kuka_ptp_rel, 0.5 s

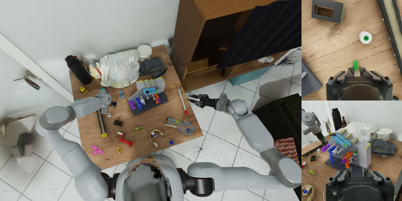R joints -54 -5 2 103 73 -10 -44, 462 -294 255, 48 72 -50, 79 -60 -10, 28. L joints -40 -54 119 -89 36 -27 24, 536 255 15, 19 -2 -98, 16 99 2, 16. Camera 78 -21 1264, 36 -2 -93, -8 -100 -1

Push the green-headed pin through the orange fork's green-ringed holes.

R: PTP_REL {A1 -1.28, A2 -0.01, A3 -2.98, A4 -0.31, A5 6.95, A6 2.89, A7 -0.12}
R: GRIP(28.5)
L: PTP_REL {A1 -2.27, A2 0.64, A3 0.06, A4 -1.28, A5 -0.79, A6 -1.20, A7 0.85}
L: GRIP(0.0)
